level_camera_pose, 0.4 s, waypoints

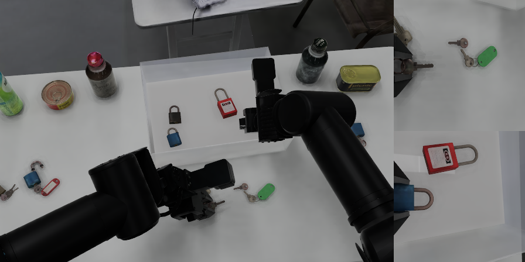R 142 842 484, -4 91 42, 100 1 8, 35. L 21 850 274, 47 88 8, 15 0 -99, 20. Camera 870, 0 88 48, 100 0 0
R536711371496591542600501508035 L505712319547588508515500401020

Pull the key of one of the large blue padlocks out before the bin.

R536711371497591542600499508047 L505712319547588507515500401035
